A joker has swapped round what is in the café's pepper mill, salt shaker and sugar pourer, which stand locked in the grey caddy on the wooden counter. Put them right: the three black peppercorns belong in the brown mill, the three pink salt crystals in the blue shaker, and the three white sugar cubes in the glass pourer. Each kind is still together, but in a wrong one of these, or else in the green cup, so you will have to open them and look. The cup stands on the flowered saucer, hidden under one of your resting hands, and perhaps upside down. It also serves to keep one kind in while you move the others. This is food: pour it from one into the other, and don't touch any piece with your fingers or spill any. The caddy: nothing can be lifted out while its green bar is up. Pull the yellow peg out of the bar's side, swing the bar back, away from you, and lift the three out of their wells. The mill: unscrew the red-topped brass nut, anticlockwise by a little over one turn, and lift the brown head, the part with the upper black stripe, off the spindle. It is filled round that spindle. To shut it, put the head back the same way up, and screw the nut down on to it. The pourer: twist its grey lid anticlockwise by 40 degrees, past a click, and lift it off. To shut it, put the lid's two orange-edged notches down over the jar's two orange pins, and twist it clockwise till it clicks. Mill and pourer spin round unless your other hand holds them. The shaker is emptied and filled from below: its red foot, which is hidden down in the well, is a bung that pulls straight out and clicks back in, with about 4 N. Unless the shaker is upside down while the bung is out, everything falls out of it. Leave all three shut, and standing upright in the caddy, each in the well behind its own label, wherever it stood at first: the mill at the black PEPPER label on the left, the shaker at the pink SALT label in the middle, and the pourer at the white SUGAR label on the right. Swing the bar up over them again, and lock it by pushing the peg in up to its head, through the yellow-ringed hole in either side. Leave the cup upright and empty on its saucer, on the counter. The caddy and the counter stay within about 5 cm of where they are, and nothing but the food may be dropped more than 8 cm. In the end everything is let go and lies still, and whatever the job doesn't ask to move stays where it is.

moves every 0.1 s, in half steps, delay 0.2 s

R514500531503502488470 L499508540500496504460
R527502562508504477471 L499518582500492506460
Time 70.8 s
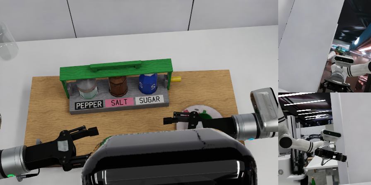C561 R515679323400505492492507599061e579651288 L479668314597493522518466408061e424653257

R540504596518506453480 L498526622500472522460
R547506610521506437500 L497530636497458534477
R547512610526506432500 L492530630496442544489
R546522602524504430500e514462545 L493532616496436552500
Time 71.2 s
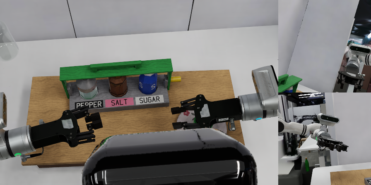C561 R521680336404528496497504600032e581648292 L479672332594503534533468411013e426653260

R542536596522502428500e506458549 L492528604496436552500e548516432
R544542598522502428500 L488528599496436554500e547510466
R544550598519500433500 L487518585498450546500
R542552598517498439500 L490514577499462538500
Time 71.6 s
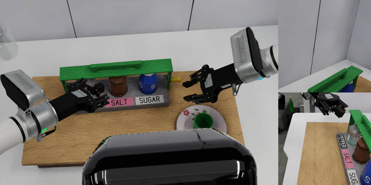C561 R530687356430572505498491600032e582641302 L478679355565535568576483437004e436657249

R534542579509498457500 L498502546500482520500e514502525
R523528560506498472500 L503496514502496506500e479496508
R513514533503500486500 L494498502
R503502512
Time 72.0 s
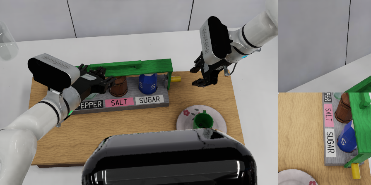C561 R537697373461591512492484598032e577632311 L477681367540547578589498455004e443659252

hold
hold
hold
R482506499512500501500
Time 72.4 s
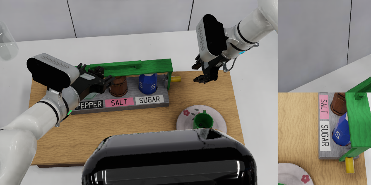C561 R538698375464593512491483598032e575630313 L477681367540547579589499455004e441658252

R462516497522500502500
R447528488524498504500
R447528488524500504500
R456530494518500503500
R466534499508500503500
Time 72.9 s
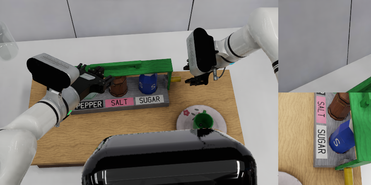C561 R532701376464589527491468594032e574639305 L477681367540547579589499455004e441658252

R482530505e502502496
R486526505e508496505
R498512506500500500468
R502504504500500500468
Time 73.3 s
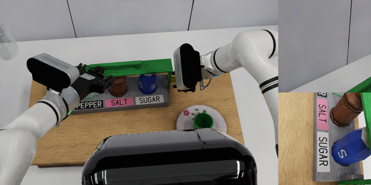C561 R525707376462587532491463592032e572644300 L477681367540547579589499455004e441658252

R498498502500500500480
R498500498500500500485
R498500498500500500485e512496503
R500500498500500500485e512496503
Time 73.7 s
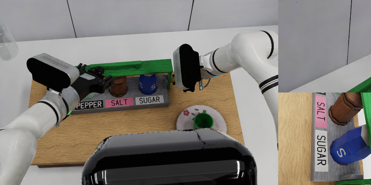C561 R525708377463587532491462592015e573644301 L477681367540547579589499455004e441658252

R512500499
R522500500
R542500501
R552500504
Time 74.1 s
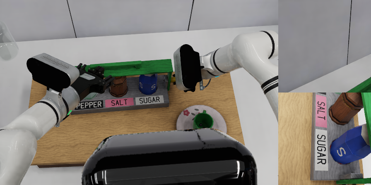C561 R526708377463587532491462592015e575644301 L477681367540547579589499455004e441658252

R538502503
R514500501
hold
hold
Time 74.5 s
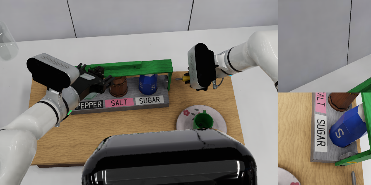C561 R534708378463587532491462592015e578643301 L477681367540547579589499455004e441658252

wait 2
R499510482482514503490 L505508512
R501522464463528505490 L510514525
R501524460456534502490 L511510537496502504500e474492548
R501522462452536502490 L504502544489502507500e460484571
R498522474468524499490 L498502552485502513500
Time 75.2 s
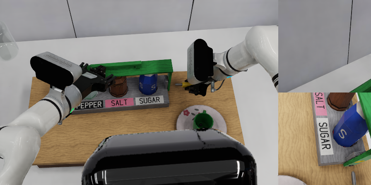C561 R534711372464591521506479598015e577641304 L478683370540548578590499456004e440658256

R497524482482514499490 L497506558481502513500
R499528490492506499490 L497512560481502513500e473454606
R498526496 L497514560481502513500e476444602
R498514500 L497520558479502514500
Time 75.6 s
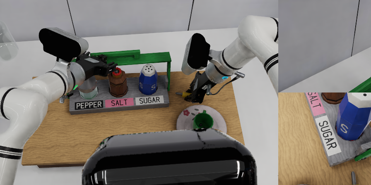C561 R534716367467594508521500598015e573636309 L477686380536560571590499456004e436653273

R496506500 L500522554479502512500
L502524548481502511500
L503526542481502509500
L506510527490502505500
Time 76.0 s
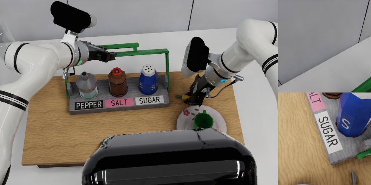C561 R534719367467594507522500598015e572635309 L475692391530574560589500455004e435642291

L509492513
L506494502
hold
hold
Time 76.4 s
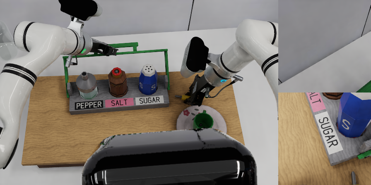C561 R534719367467594507522500598015e572635309 L476694396528578555589500454004e438634299

hold
R502500500500500500514 L497478490
R500500500500500500513 L491456481
R500500500500500500511 L469454457
L451466432
R502476496 L435476409
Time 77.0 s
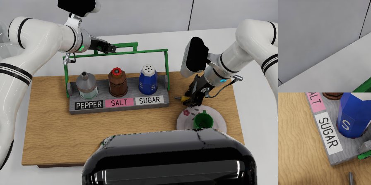C561 R534719367467594507522500598026e572635309 L475688393529578556589500454004e435635297

R504452494 L432474398
R520434480 L430472398
R533428459500504500500 L432474400
R547424440500508498500 L444480421
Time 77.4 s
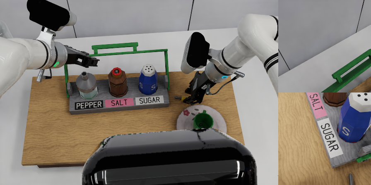C561 R534712366466594507521500598027e574636308 L464680375529578556589500454004e424640287

R552420430500508498500 L457486438
R558444422500508500500 L478494468
R561468417500508500500 L493502489
R554488424498506500500
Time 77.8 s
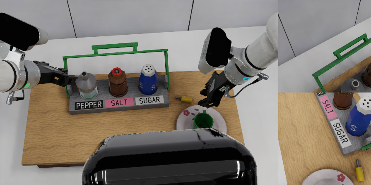C561 R542696354467594509526500596027e582641301 L455675361528578556589500454004e416642277

R541496441e546512456
R523500468e534502475
R513502489
R504500500
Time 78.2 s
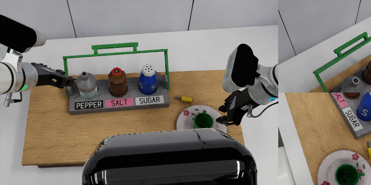C561 R551693341467594510529500596027e589646292 L454675360528578555589500455004e415642276

hold
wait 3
L532510501494500504537
L564522503487502507537
L598526504477506512526
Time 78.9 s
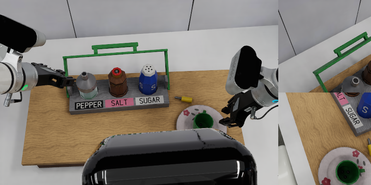C561 R552693340467594510529500596027e591646291 L455676360527579555589500455009e417641278

L606532506470506518507
L596520508479508514500
L574514506487506509500
L534506503496502504500
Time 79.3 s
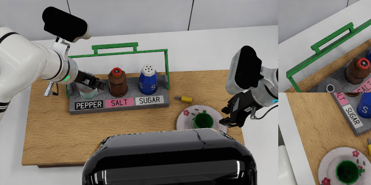C561 R552693340467594510529500596027e591645291 L473683360521589539588499453040e428638292

L514500501
hold
hold
hold
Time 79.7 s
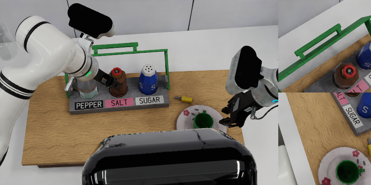C561 R552693340467594510529500596027e591645291 L480684361520591536587500451040e434635298

L510508523
L524516546
L534522555502498500500
L534528551
L521530534
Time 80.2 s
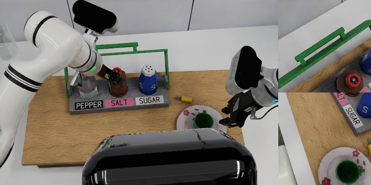C561 R552693340467594510529500596027e591645291 L481686365519592535588500453040e437634299

L514526521
L505516508500500500461
L504504502500500500461
L500500500500500500467
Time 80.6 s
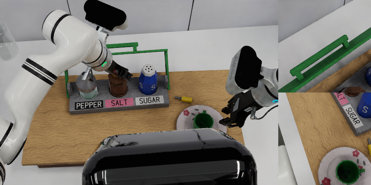C561 R552693340467594510529500596027e591645291 L486693373519591536589500453037e442633302

L500500500500500500468
L500502498500500500468e492492503
L500502498500500500468e492492503
L498482500
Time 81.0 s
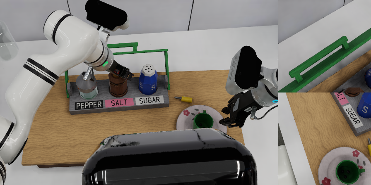C561 R552693340467594510529500596027e591645291 L486693373519591536589500453033e442632302

L498464500
L500456502500500500474
L502456502500502500477
L502472502500502500477
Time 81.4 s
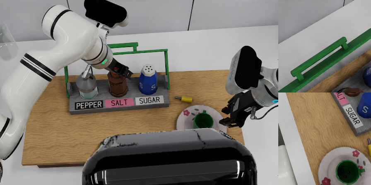C561 R552693340467594510529500596027e591645291 L486689372519592536589500454024e441630303

L500486504502500500477
L500496502
hold
hold
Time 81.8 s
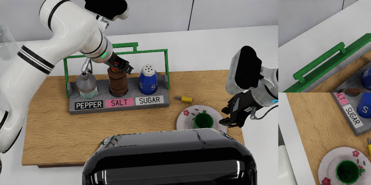C561 R552693340467594510529500596027e591645291 L486685373519592536588500453024e441628305

hold
hold
R464506493504490506534 L489486467498516500490
R429514488507478513534 L477474434498530502490
R389518481510470525523 L463482409496550502490
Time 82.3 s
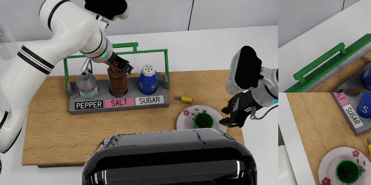C561 R551693340466594510528500596032e590646291 L486684372520591536587500451024e439628304

R371520480511468535506 L460492400496566502490
R364524475508484545500e470536443 L458524398498564500490
R363524477504502548500e470538425 L462550401500560496490
R369522477504528548500 L472558426498538496490
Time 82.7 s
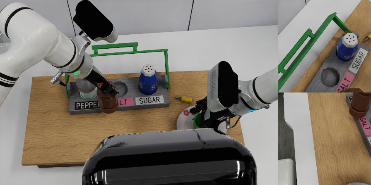C561 R529697337448585509509495599060e584651284 L480681354530592525561501420024e427631298

R369520479504548548500 L482550454498518496490
R375516480507556543500 L495538482500508498490
R391514489507560537500e489494361 L501536492
R426512496506548525500e501488410 L504518502
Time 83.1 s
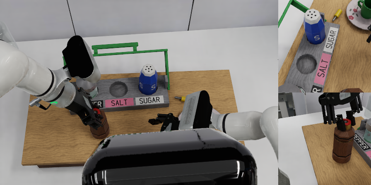C561 R502702333427563525530496595060e575658262 L474691341537592516539500408024e419636287

R454516498505536512500 L500508500
R480508502504518504500 L496506498
R496500504 L496506498
R504498506 L496506498
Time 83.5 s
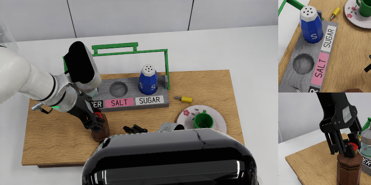C561 R486704330429550549557500582060e573657244 L475694341538591516538500408024e419638286

L496506498
L496506498
L496506500
L496506500
L496506500
L496506500
L496506500
L496506500
L496506500
L496506500
R491502511502488502500 L496506500498500502517
R484504523502476504500 L496506500498500502517
R482506529504468504500 L496506498500500500515
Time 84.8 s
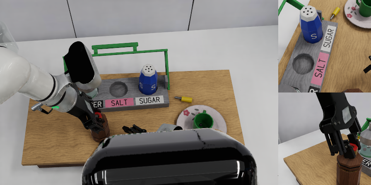C561 R486704331428550549556500583060e574657246 L475694341538591516538500408024e419638286

R480506526504468504500e578476653 L498504496
R482510527502474502500e550472630 L498482496
R485514531502480498500 L498460496
R468516524500492502500 L500460502511522509500
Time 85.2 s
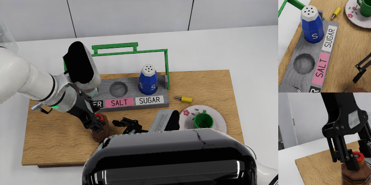C561 R481705335418546534538501592060e584656268 L475694341538591516538500408039e419638286

R453520516 L500476502523546518500
R455518506e464500527 L500484498530570526500
R465510507e476496528 L498482500533586533500
R486506505498500500460 L498482502531594535500
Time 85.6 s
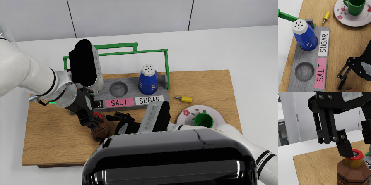C561 R475710340416545530533499594060e581655279 L475688340534592518515513402040e418633289

R494502502498500500460 L498484502528596532500
R498500498500498500460 L500486502522596530500
R500500500500500500460 L500486502520598530500
R500500500500500500460 L502488502518598528500
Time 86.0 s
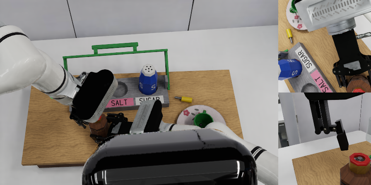C561 R472711341416545529533500594046e579654282 L474685340524595518445529422040e417625295

R500500500500500500460e509492515 L500492502514598525500
Re511490517 L500496502512600523500
R504500504 L500496502510600521500
L502500500508600521500
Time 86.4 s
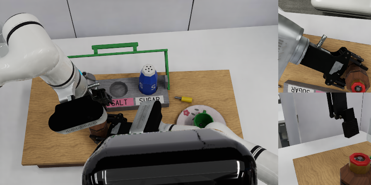C561 R472711341416545529533500595046e579653283 L474683340517597515403519486040e418617301

L502502500509602519500e519484516
L502504500507602517500
L502506498503600516500
L502508498503602514500
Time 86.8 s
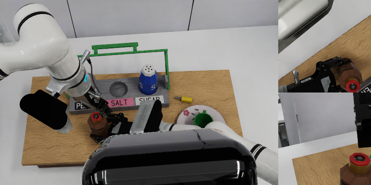C561 R472711341416545529533500595046e580653284 L474683341512599511419503559040e420612304

Re507492513 L504508500503602512500
Re507492515 L502510500501602510500
L504508500501602510500
L504510498501602510500
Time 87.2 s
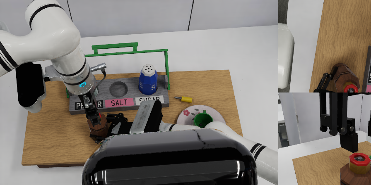C561 R472711341416545529533500595046e580652285 L474685341507600506484496599040e424609307

L506512498499602508500
L504514498497600508500
L504514498497598508500
L506510498498576504500
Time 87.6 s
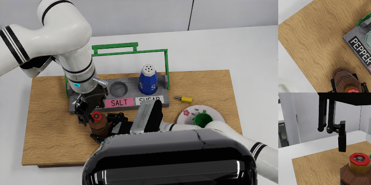C561 R472711341416545529533500594046e581652286 L474688341503600502558497581040e428607309

L504510498498556502500
L502506498500530502500
Re503494508 L504502498500506500500
Re503494508
